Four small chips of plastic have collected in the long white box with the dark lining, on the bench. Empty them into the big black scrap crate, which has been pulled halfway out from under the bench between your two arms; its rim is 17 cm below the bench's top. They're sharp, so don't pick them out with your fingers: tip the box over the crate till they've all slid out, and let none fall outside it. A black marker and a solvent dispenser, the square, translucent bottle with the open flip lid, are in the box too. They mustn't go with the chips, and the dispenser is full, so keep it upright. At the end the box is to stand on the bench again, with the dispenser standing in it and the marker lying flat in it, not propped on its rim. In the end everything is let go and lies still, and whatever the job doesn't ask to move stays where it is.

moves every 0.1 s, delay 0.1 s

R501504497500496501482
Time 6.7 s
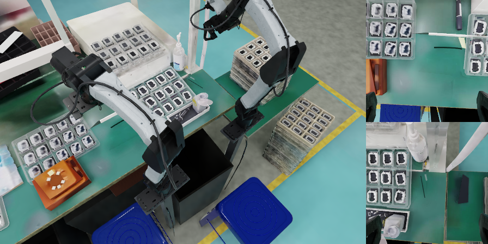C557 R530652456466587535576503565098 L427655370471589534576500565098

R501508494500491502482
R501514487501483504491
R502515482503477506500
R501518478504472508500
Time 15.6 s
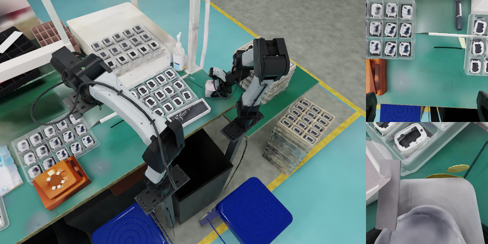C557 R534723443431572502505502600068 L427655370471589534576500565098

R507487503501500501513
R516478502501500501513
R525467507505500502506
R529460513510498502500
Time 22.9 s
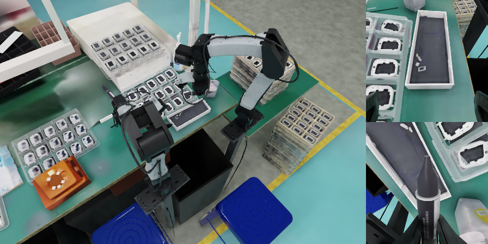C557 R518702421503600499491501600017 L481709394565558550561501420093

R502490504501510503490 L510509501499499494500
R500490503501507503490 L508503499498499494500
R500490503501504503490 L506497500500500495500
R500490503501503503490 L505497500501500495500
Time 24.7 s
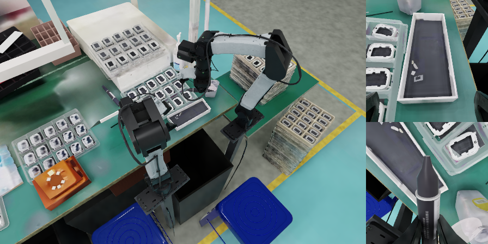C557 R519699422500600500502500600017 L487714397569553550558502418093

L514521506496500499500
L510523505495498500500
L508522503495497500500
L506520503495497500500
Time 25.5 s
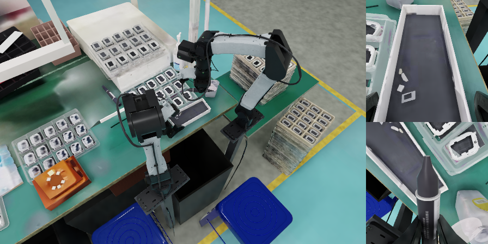C557 R519699422500600500502500600017 L495724401571552547555499417093

L497505500498498502500
L497504501498498502500
L497504501499498502460
L497504501499498502460
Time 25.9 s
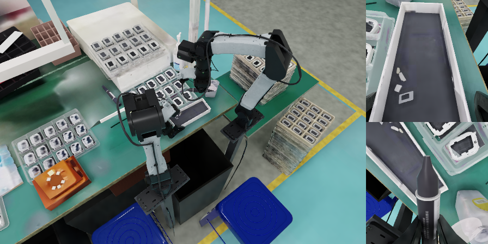C557 R519699422500600500502500600017 L495725401571552547556498417086

L497504500498498502460
L497504500498498502460
L497504500499499502460
L497496500
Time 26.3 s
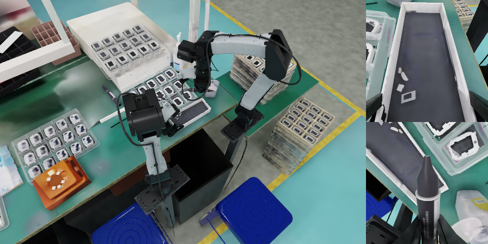C557 R519699422500600500502500600017 L495725401571552547556498417079

L497488500
L497481501
L497475504
L497473507503500502490
L497470510505500501490
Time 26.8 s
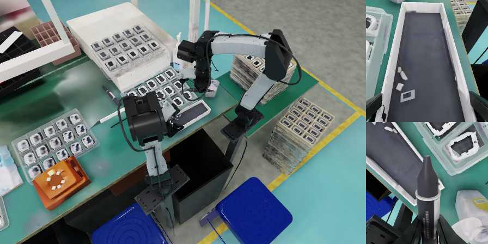C557 R519699422500600500502500600017 L495723398570556544557494418079

L498473512507501500490
L499475513508501500490
L500478512508502499490
L500479511508502499490
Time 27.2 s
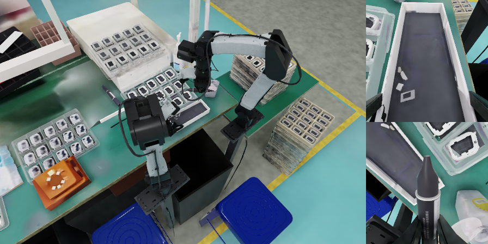C557 R519699422500600500502500600017 L494721398568558544558494419079

L501479511508502498490
L501479511508502498490
L502482509507502498490
L503487504504502498490
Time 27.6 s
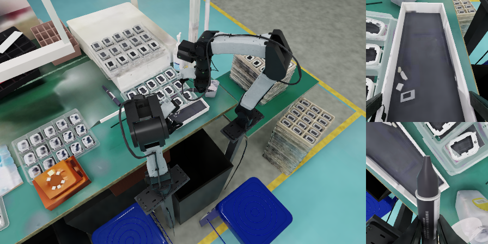C557 R519699422500600500502500600017 L493718400567557547559497419079

L503493501502502498490
L502496500
L501498500
hold
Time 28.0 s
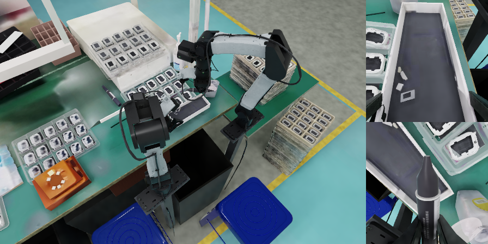C557 R519699422500600500502500600017 L494716401569555547558498418079

hold
hold
hold
L498494490500502503490
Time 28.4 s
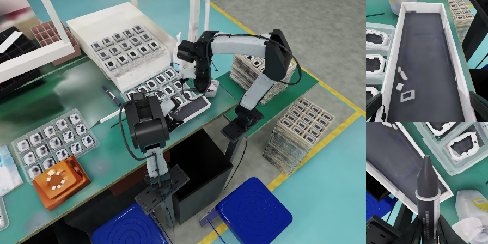C557 R519699422500600500502500600017 L494716401569555547557498418079

L496487479500504506490
L492475465502508512490
L486469458505510518490
L485471455507514524490
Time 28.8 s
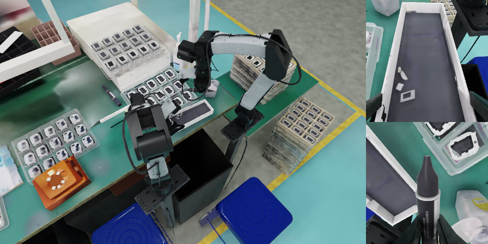C557 R519699422500600500502500600017 L496710390571559538552492415079

L487478454507518528490
L491491460505520530490
L493502467504520530490
L497512474501519530490
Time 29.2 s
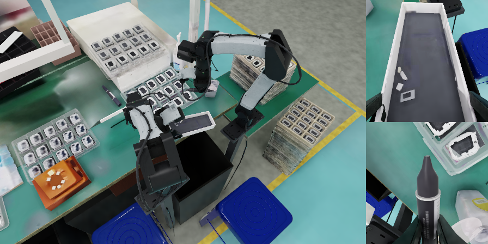C557 R519699422500600500502500600017 L495700374562572530537506407079

L500516478499518530490
L503521484497516529490
L504525488496514529490
L506530492496511529490
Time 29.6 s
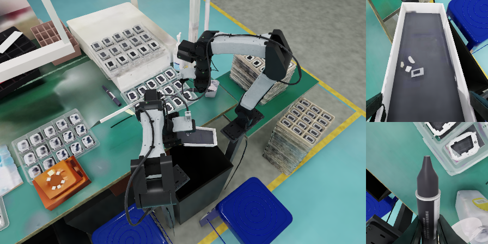C557 R519699422500600500502500600017 L500702367548586518507516402079

L507534497498509530490
L508541498499506531490
L507547498499504533490
L504553498501502534490
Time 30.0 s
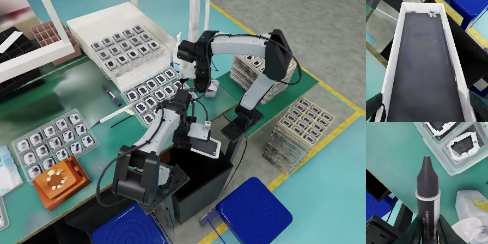C557 R519699422500600500502500600017 L509709366529595512480518404079

L501555500505501534490
L497557499508501535490
L495557499510502535490
L491555499511502533490
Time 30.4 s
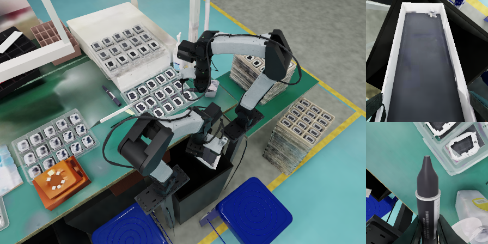C557 R519699422500600500502500600017 L517724365503599513462513408079

L488551499513502531490
L486546499515502529490
L486542500516503528490
L488536502518504526490
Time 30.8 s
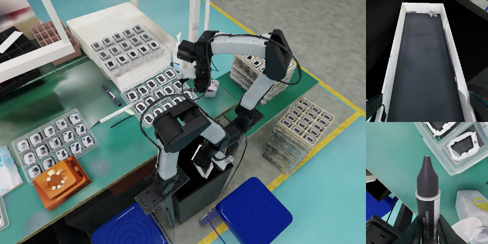C557 R519699422500600500502500600017 L519741361478595520450506414079

L493531506519505523490
L495526506521506521490
L494523506521507520490
L493518504522508520490
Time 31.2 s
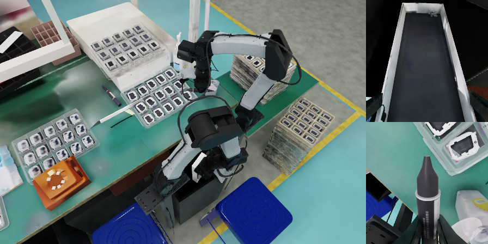C557 R519699422500600500502500600017 L520753358459586532441501419079

L492514505522509519490
L490508504523510519490
L490503504523510519490
L491498505523510517490
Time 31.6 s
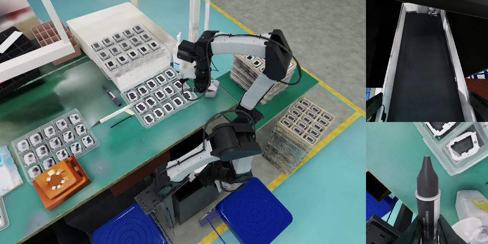C557 R519699422500600500502500600017 L520759355447571547432498426079

L493496506522511515490
L494493507520510512490
L494493507519510510490
L494493508517509508490
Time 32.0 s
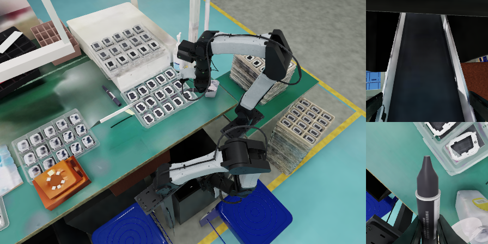C557 R519699422500600500502500600017 L519759353442555560427496432079

L495493508515509507490
L494494510512507505490
L495496511510506504490
L494496511509505504490
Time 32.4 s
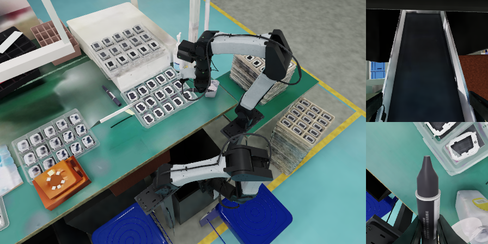C557 R519699422500600500502500600017 L520758352442548566424498435079

L493496510508505504490
L492496510507505504490
L494496509506505503490
L494496507505504503490
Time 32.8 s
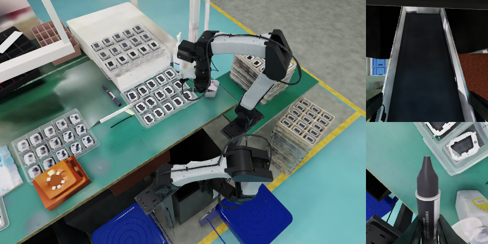C557 R519699422500600500502500600017 L519758353442545568423500436079

L496497505503503502490
L497498502
hold
hold
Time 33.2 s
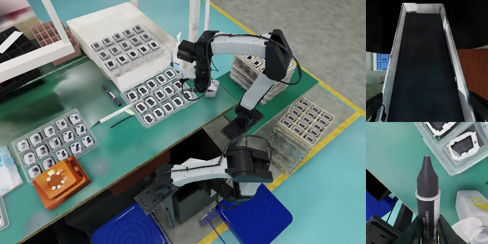C557 R519699422500600500502500600017 L518757355444541572421500438079

hold
hold
L500503501496497496490
L500505504493495492490
L502505507487491486490
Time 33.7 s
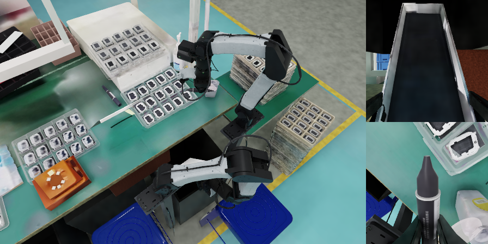C557 R519699422500600500502500600017 L517758355444542572421501438079

L504501510482487481490
L506493511480486477490
L505487510478486477490
L502478509479488477490
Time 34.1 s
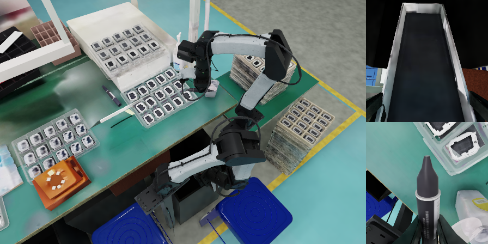C557 R519699422500600500502500600017 L517758359447563557432510427079

L503473509479489476490
L502467507481490475490
L503463507482491473490
L502460505484492472490
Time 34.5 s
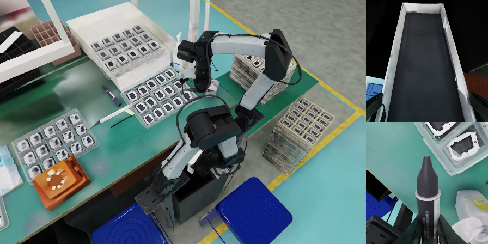C557 R519699422500600500502500600017 L515747363458582538448512415079

L500456504485492472490
L496455501486493472490
L495454500487493471490
L494455498489493469490
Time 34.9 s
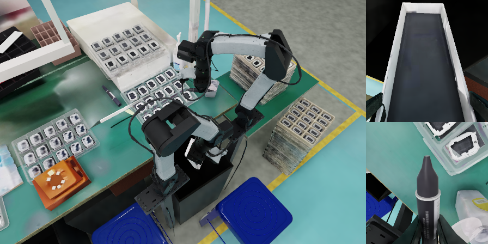C557 R519699422500600500502500600017 L511732366477594524465515408079

L493456498490494468490
L493458497492494468490
L493459497494494467490
L496460501498493466490
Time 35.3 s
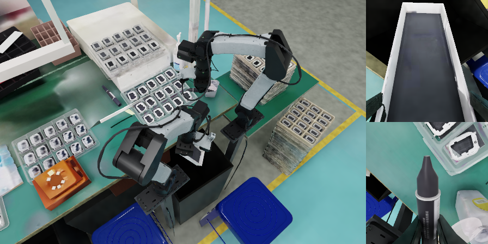C557 R519699422500600500502500600017 L501719365498599512485512402079

L497459506502492465490
L499459510505492466490
L500460513508492467490
L502463519510492467490
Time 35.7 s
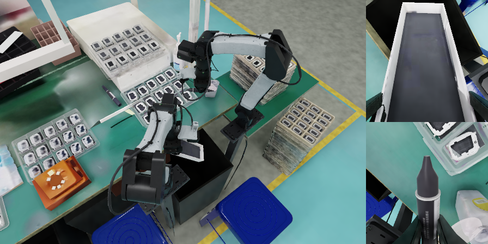C557 R519699422500600500502500600017 L494712363522597509508507401079

L503465524512491468490
L504470531514490468490
L504474536514489469490
L506481545514488469490
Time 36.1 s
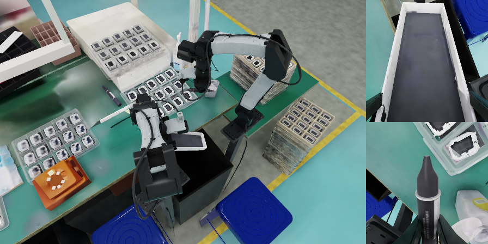C557 R519699422500600500502500600017 L490707366544588517528504404079

L506487556516486470490
L510497561513486471490
L514507559508485470490
L519513547503487471490
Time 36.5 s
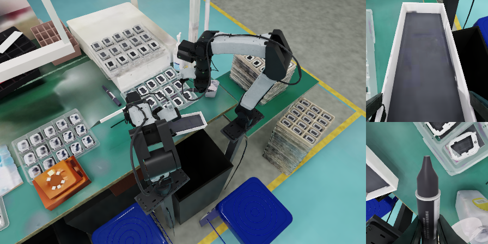C557 R519699422500600500502500600017 L488710385557574537543511411079

L522513536500489472490
L523510522499493475490
L521509513499495478490
L518507505499498482490
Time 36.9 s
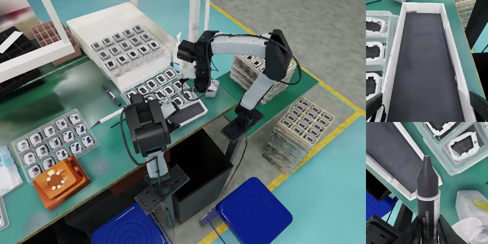C557 R519699422500600500502500600017 L491719398563562547556506417079

L515505501500500486490
L512503500501502490490
L510504499501503493490
L508505499501503495490
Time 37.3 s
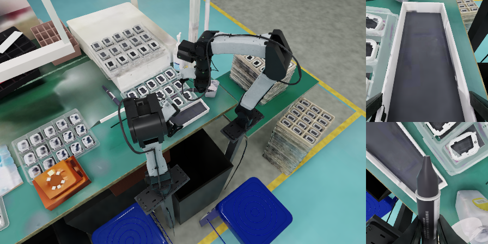C557 R519699422500600500502500600017 L494724399567556548559499419079

L507506498501503497490
L506504497501503497490
L506502497501502498490
L505501497
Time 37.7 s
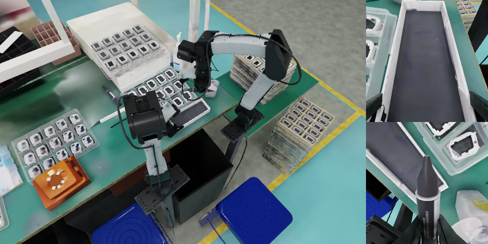C557 R519699422500600500502500600017 L495725400569554548558499419079

L505501497
L505501497
L505501497
L505501497
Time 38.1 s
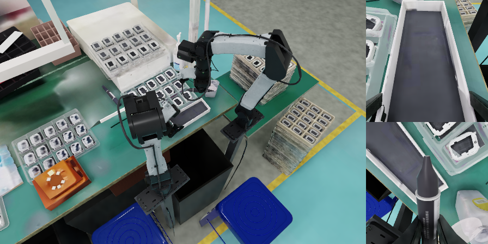C557 R519699422500600500502500600017 L495725400569554549558499419079

L505501497
L505501497
L505501497
L505501497
L505501497
L505501497
L505501497500502498516
L505501497500502499516
L505501497500502499514
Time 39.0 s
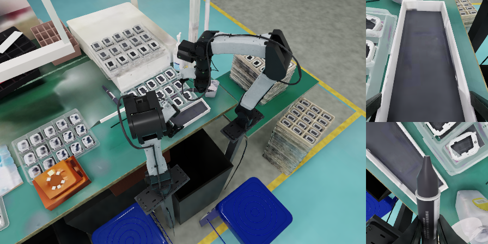C557 R519699422500600500502500600017 L495725399569554548558498418086

L501497501
L499495503
L499495503
L495485502
L491475502
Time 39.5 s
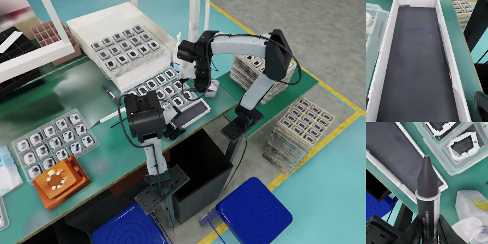C557 R519699422500600500502500600017 L496726398570555546557496418093

R497502498500495500490 L482461499504501500500
R495503495500491500490 L474450499508501502500
R491505491500483499490 L471449485508502509505
R488507488500477499490 L471452471506504516505
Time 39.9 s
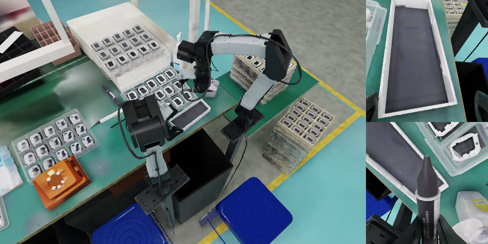C557 R519699422500600500498500600017 L492718392571558541558486420095

R485509487500472499490 L473462466504505521500
R484510487500470499490 L472472470504506525500
R484510486500469499490 L475481474502505523500
R484509486500469499490 L477485476501504521500
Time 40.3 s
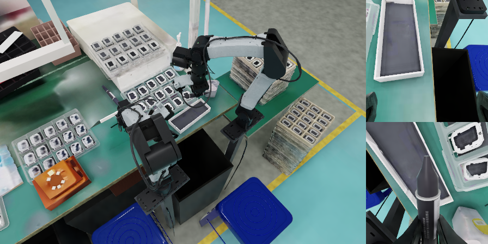C557 R514701417500600500472500596017 L487707378564568536557489419097

R483509486500469499490 L480488481501503518500
R482509486500468499490 L481489484500503516500
R481508486500468500490 L485491492501502511500
R480507487500468501490 L488493498502501508500
